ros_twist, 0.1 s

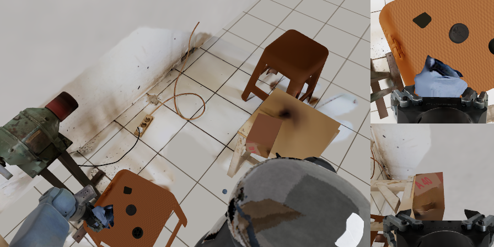R 101 -436 591, 80 -60 0, 0 0 100, 102. L 507 150 492, -4 -17 -98, -97 24 0, 87. Camera 80 151 1594, 33 -42 -84, -78 -62 0

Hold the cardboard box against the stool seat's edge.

right_twist: {linear: {x: -0.011, y: -0.006, z: -0.012}, angular: {x: 0.01, y: -0.02, z: -0.04}}
right_gripper: {position: 0.103}
left_twist: {linear: {x: 0.000, y: 0.000, z: 0.000}, angular: {x: 0.00, y: 0.00, z: 0.00}}
left_gripper: {position: 0.085}
